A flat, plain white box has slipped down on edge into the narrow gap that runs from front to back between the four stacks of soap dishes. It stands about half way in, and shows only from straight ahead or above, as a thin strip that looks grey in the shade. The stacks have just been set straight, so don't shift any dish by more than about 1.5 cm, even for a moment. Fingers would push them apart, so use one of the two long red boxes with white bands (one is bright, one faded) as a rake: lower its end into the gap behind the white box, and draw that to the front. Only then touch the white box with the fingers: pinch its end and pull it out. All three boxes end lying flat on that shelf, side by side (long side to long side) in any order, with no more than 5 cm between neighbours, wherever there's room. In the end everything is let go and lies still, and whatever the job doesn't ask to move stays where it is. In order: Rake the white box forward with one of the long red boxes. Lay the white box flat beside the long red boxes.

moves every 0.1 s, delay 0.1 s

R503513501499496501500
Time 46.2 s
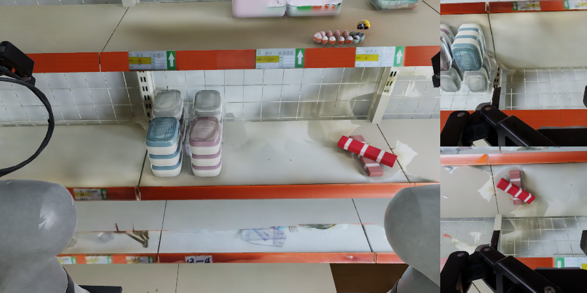C542 R600574367502587550400500504088e578566225 L407575371503587549400502503087e421566229

R505526502498493502500
R508535503498491503500
R508534503498491502500
R509534502498490503500
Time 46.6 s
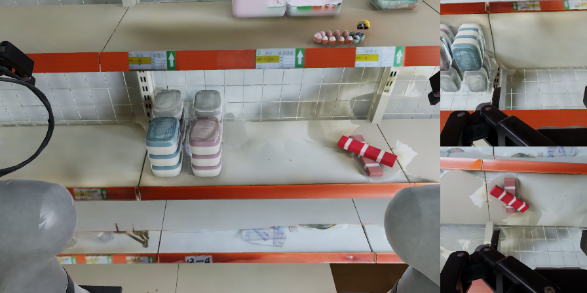C542 R602586367494589546400497492088e579565225 L407575371503587549400502503087e421566229

R507523502499494502500e494492503
R508523504499494501500e493487504
R510528503498492501500
R511536506498490503500
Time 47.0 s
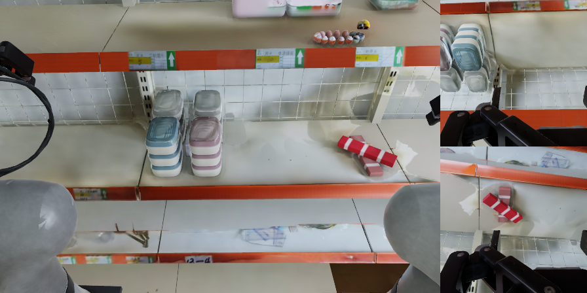C542 R605598368487590542402494481088e585566226 L407575371503587549400502503087e421566229

R507522505500494502500e580532496
R503519508501494502500e578537498
R507524508500492501500e542512505
R519535507499492500500e504471508
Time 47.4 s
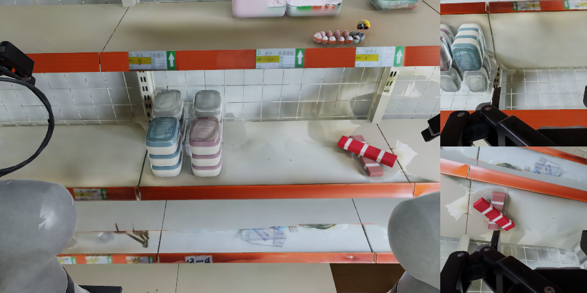C542 R607608371479589539405491469088e604571226 L407575371503587549400502503087e421566229

R514523505500496500500
R510520507501495501500
R512523511501492500500
R518531515501491500500
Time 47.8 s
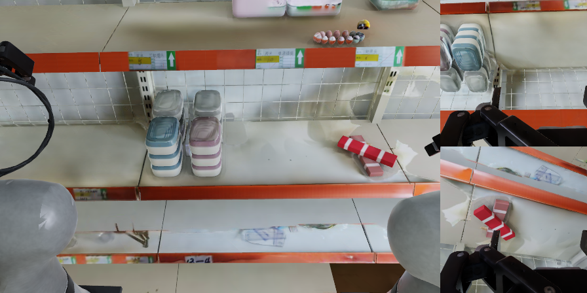C542 R613619373476589538408492461088e607562230 L407575371503587549400502503087e421566229

R512520511500495500500
R512519510501495500500
R515523511502494500500e526494515
R519531514502492501500e536493522
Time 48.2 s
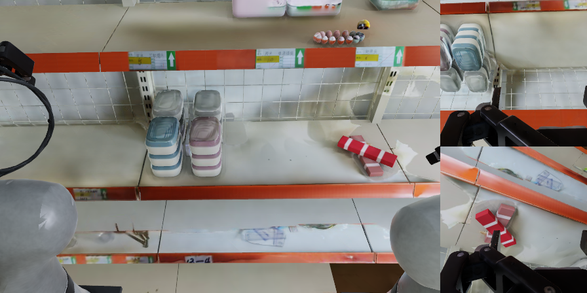C542 R618628377473589537412493453088e617556236 L407575371503587549400502503087e421566229

R512520513501494500500
R512519512501495500500
R515524510501494499500
R519531513501492500500
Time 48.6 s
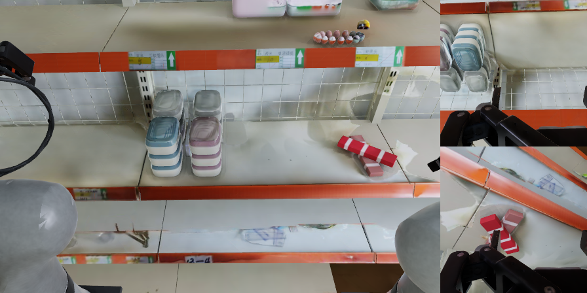C542 R624637381469588536417493445088e628554243 L407575371503587549400502503087e421566229

R513520513501494500500e528507518
R511520514501495500500e527510518
R513524512502494499500
R516531516502492500500
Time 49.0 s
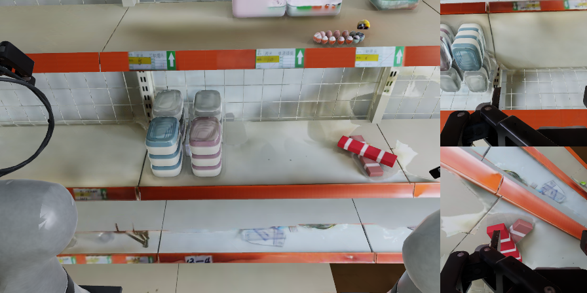C542 R629647386466588534423495437088e639556251 L407575371503587549400502503087e421566229

R509518514501495500500
R505516517501495500500
R502519519502493499500
R503525524501492500500
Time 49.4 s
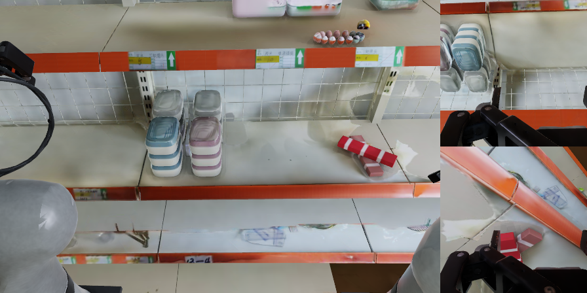C542 R632655392464587532429496430088e648560260 L407575371503587549400502503087e421566229

R497521531501493499491
R495515528501494498491
R493513523501495499493
R496511518501496500500
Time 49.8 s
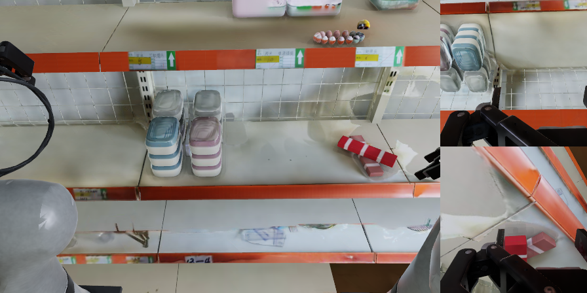C542 R630662404462588529436498423079e656565272 L407575371503587549400502503087e421566229

R498508513
R498506510501498499500
R498505509
R497505510500498500500
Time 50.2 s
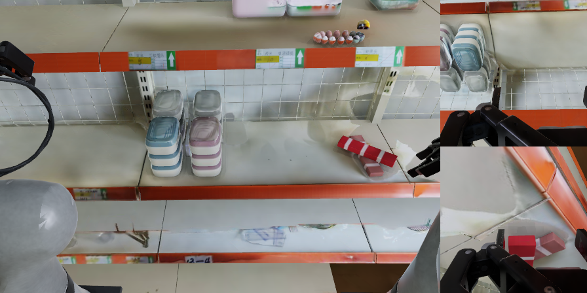C542 R628665408461587529439499421079e660567278 L407575371503587549400502503087e421566229

R498505509
R499504507500498500500
R499504506
R499504506501499499500
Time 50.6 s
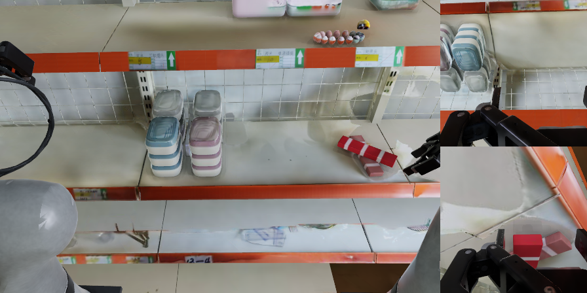C542 R627666411460587528441499420079e661569282 L407575371503587549400502503087e421566229

R499504506
R499502504
hold
hold
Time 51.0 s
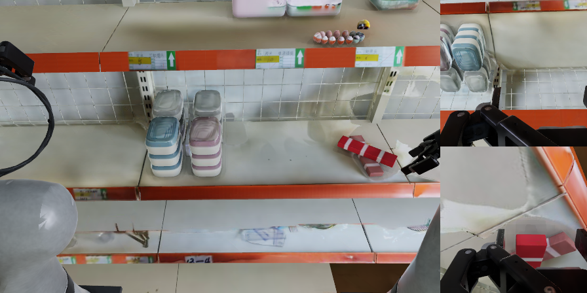C542 R627667412461588529441500419079e662569284 L407575371503587549400502503087e421566229

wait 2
R495503505498499498492
R490505509496499496492
R489506512495500495494
R495503508497500496500
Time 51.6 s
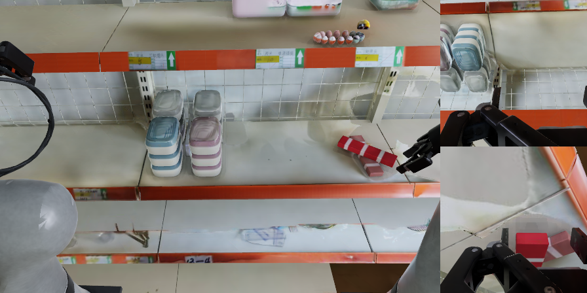C542 R624668415465590525442499419070e662568288 L407575371503587549400502503087e421566229

R498503503499500498500
R498503501499500498500
R495503504498500498500
R494502506498500497500
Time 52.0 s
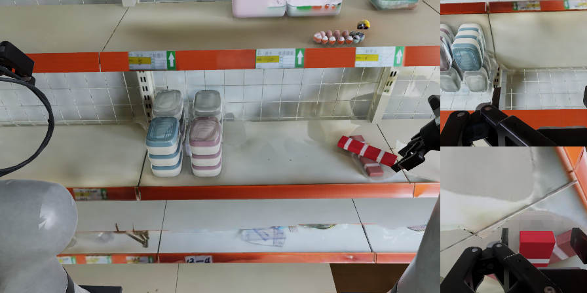C542 R622669417467592523442499419070e663566294 L407575371503587549400502503087e421566229

R497503506498500497500
R497503504498500497500
R498502503
R499501501499500499460
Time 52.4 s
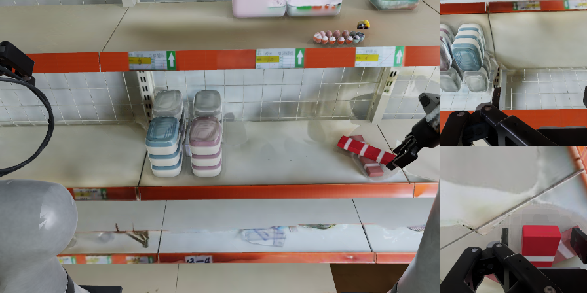C542 R620670419470593521442499419070e663564299 L407575371503587549400502503087e421566229

R501500499499500500460
R501500498499500500460
R501500499500500500460
R500499499500500500460
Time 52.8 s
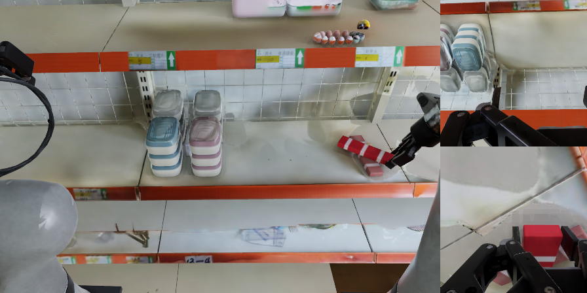C542 R620671419470593520442499419040e663564300 L407575371503587549400502503087e421566229

R500499499500500500461
R500499499500500500461
R500499499500500500461
hold
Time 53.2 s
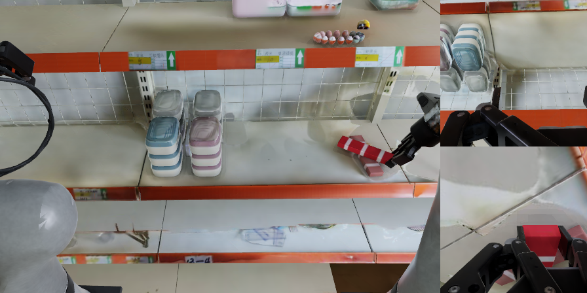C542 R620670419470593521441499419039e663565297 L407575371503587549400502503087e421566229

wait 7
R495497493502500503490
R490494487505501506490
R483490478508503511490
R479489474509503513490
R484493481507501509490
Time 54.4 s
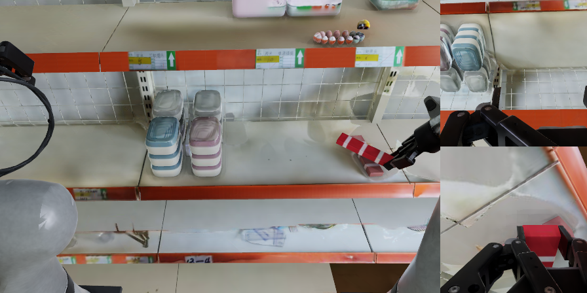C542 R614667412459586530439499421039e662567288 L407575371503587549400502503087e421566229

R480493490501503508490
R472491497496505509490
R470491498497504508490
R474491497496504508490
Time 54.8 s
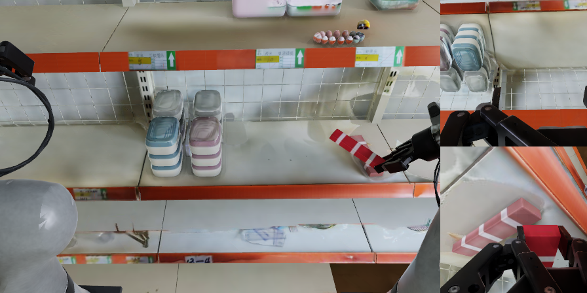C542 R604663408451581531436490424039e661570281 L407575371503587549400502503087e421566229

R471490496494506509490
R468490497494505509490
R469490499494505508490
R468490499493505510490
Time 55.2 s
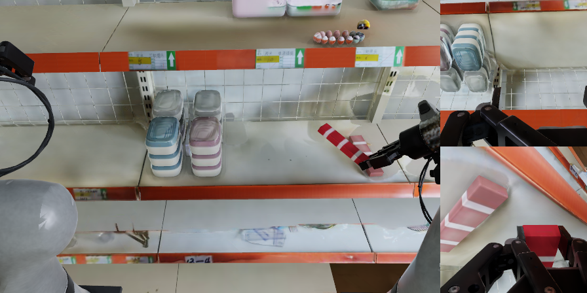C542 R592659406443577529432475431039e662571282 L407575371503587549400502503087e421566229

R468490499494505509490
R470490499494505509490
R467489498493506509490
R468490498494505509490
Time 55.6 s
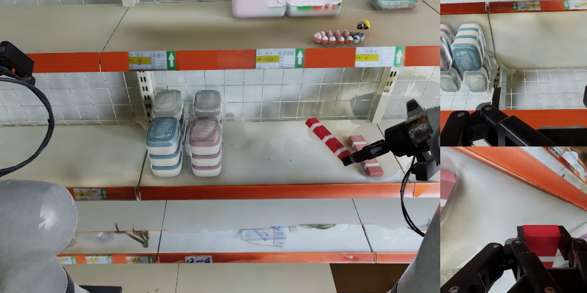C542 R579654405435571526431459440039e663573285 L407575371503587549400502503087e421566229

R469491500494505509490e504511510
R468491499494506510490e504513510
R468491498494505509490
R469491498494505508490
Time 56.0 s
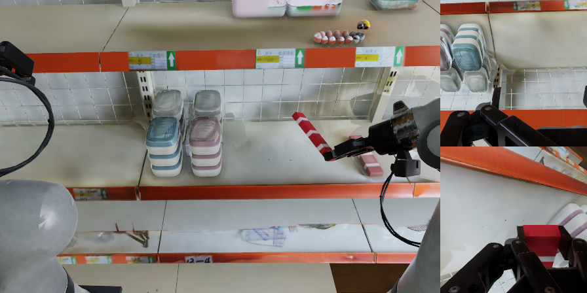C542 R565650404428564526433445450039e664576289 L407575371503587549400502503087e421566229

R468490499493505509490
R468491499494505509490
R468491499494505509490
R467490499494506509490
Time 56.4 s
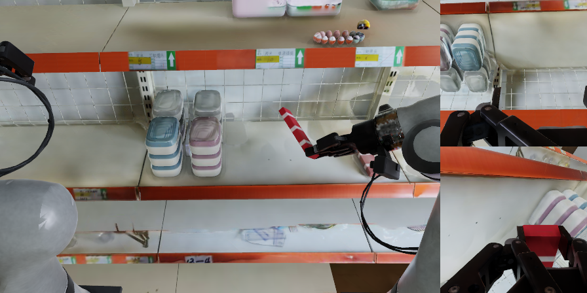C542 R553646403422557525438432461039e665577296 L407575371503587549400502503087e421566229

R468491498495505509490
R468492500494505509490e502508526
R468491502493506509490
R469490502494505508490
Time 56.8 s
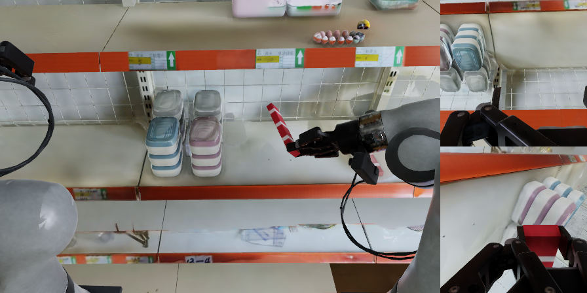C542 R540641402417548527445421473039e665578307 L407575371503587549400502503087e421566229

R468491504494504508490
R468492506493504509490e493499545
R469492506494504509490e491499545
R469493508494504509490
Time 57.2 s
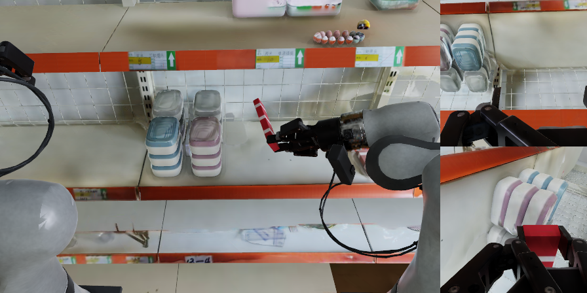C542 R526637404412540528455412484039e663577323 L407575371503587549400502503087e421566229

R469491511493504509490
R469491510493503509490
R468492513493503509490
R470492514493503509490
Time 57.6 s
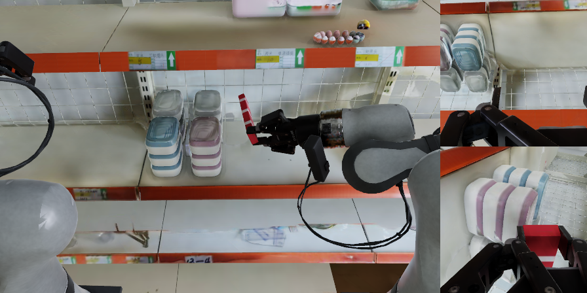C542 R514633408409531529467406496039e656576341 L407575371503587549400502503087e421566229

R470492513493503509490
R469491516493502509490
R470491518493502509490
R469490520492502510490
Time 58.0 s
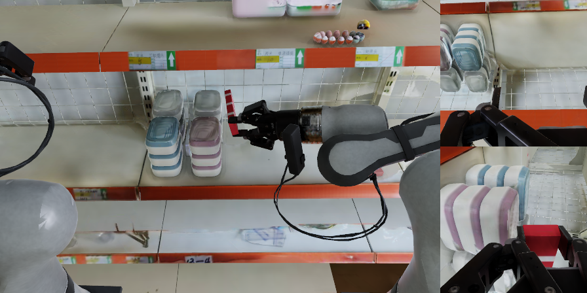C542 R502629414407522529479402507039e648580354 L407575371503587549400502503087e421566229

R469491520492502510490
R468491520493502509490
R469491521493502509490
R481494512496501506490e487518511
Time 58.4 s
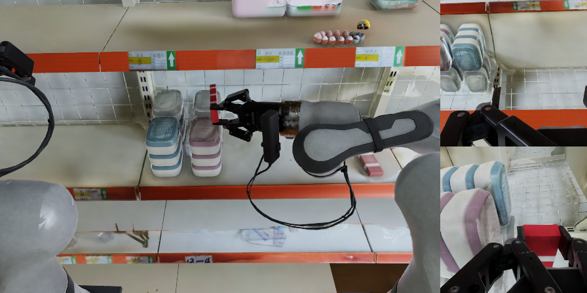C542 R490625422406513531493402519039e641590363 L407575371503587549400502503087e421566229

R481495512496501506490
R482494513494502506490
R476492514494501507490
R477495512496501506490e482519511
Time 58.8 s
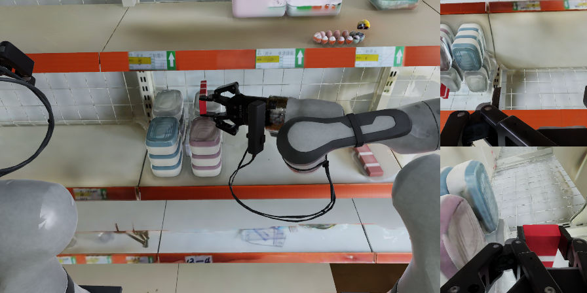C542 R482622427405507532502403526039e635597367 L407575371503587549400502503087e421566229

R487498509497501504490
R491498506498501503490
R491496505498500503490
R489498505498500503490
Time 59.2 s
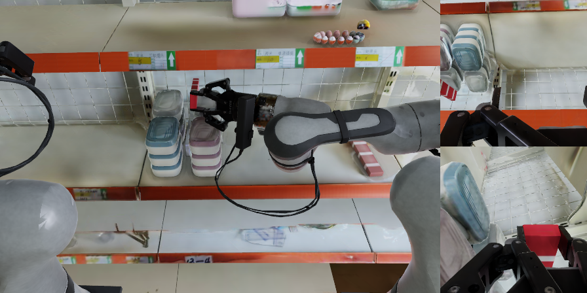C542 R478620430406503533507405529039e631601370 L407575371503587549400502503087e421566229

R491500504498500502490
R492499504499500502490
R492498505498500502490
R491500504498500502490e490502506
